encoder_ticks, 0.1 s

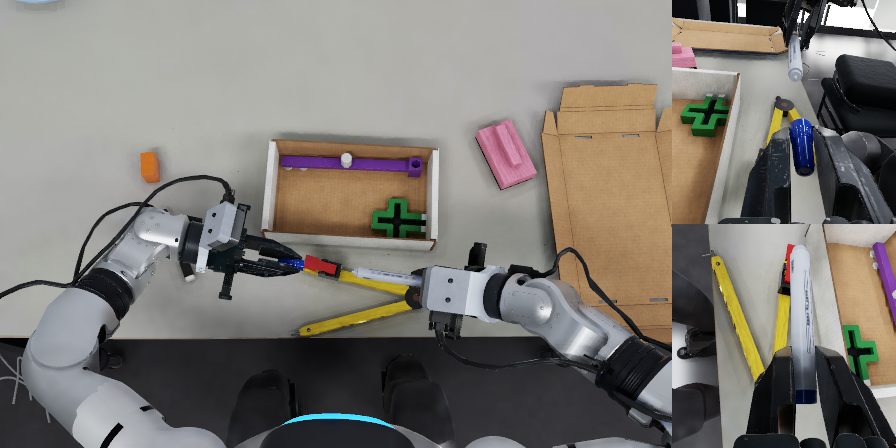R joints -58 -92 75 -34 50 6 27, 234 -89 114, 26 69 -67, 96 -12 25, 13. L joints -57 64 -87 18 -80 -22 -72, 253 66 110, -14 -97 -19, -98 11 16, 12. Camera 60 6 938, 28 1 -96, 3 -100 0
1383,996,2904,1656,2615,2116,2360,13,1394,2773,1061,2253,1135,1797,1228,12

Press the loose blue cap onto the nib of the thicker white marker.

1376,1008,2901,1649,2620,2135,2351,0,1399,2740,1069,2276,1130,1780,1221,0
